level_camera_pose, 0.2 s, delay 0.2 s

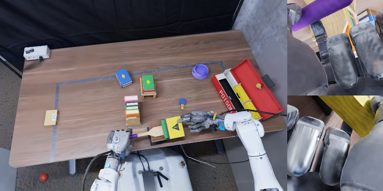R 172 922 305, -96 6 -28, 2 -96 -29, 28, tips -51 -147 238, -49 -185 239, -25 -147 137, -3 -149 134, 15 -155 126. L -57 923 227, 13 94 31, -28 -26 92, 15, tips -67 155 224, -70 181 226, -35 153 129, -16 156 127, 5 164 120. Camera 1038, 0 90 44, 100 0 0
R543731326404506472502404471028t500500500i500500500m500500500r500500500l500500500 L486731307513594531472474592015t500500500i500500500m500500500r500500500l500500500

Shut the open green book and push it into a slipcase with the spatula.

R543730326404506472502404471000 L489730308514594531472474592000i500499500
